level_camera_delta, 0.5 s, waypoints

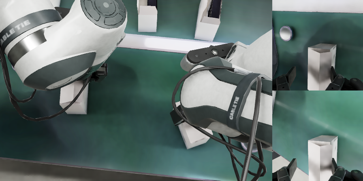R 120 751 159, -32 94 -10, 89 33 31, 72. L -159 748 246, -33 94 1, 94 33 1, 72. Camera 852, 0 96 28, 100 0 0

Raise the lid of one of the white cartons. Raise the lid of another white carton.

R501478492498501500499 L493482493498502503501
